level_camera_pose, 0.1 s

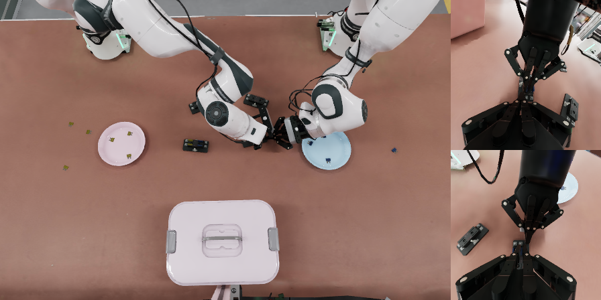R 109 994 421, 43 88 19, 26 8 -96, 10. L 144 996 417, -73 68 5, -25 -33 91, 0. Camera 1034, -2 94 35, 100 2 0
R527748355543588519526508404010 L536749354427568505475467591000

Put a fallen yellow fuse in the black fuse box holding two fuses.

R526744356543588520526509404009 L537745356426567507475464590000
